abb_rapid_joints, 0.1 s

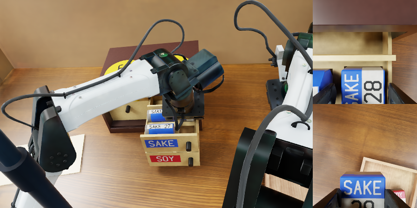R joints -20 85 80 -59 -13 -27, 346 -331 215, 46 7 -89, 16 -99 0, 37. L joints -51 131 126 -71 -22 -52, 369 -101 150, 44 4 -90, 9 -100 0, 48. Camera -116 -201 700, 66 24 -71, 18 -97 -16
T_ROB_R: MoveAbsJ [-19.8,85.3,79.7,-59.3,-13.1,-26.8], vmax, fine, tool0;
T_ROB_R: g_MoveTo 37.5;
T_ROB_L: MoveAbsJ [-50.8,130.9,126.3,-70.6,-22.2,-51.5], vmax, fine, tool0;
T_ROB_L: g_MoveTo 48.4;

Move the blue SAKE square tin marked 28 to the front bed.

T_ROB_R: g_MoveTo 0.0;
T_ROB_L: MoveAbsJ [-50.8,131.0,126.5,-70.7,-22.2,-51.3], vmax, fine, tool0;
T_ROB_L: g_MoveTo 48.1;
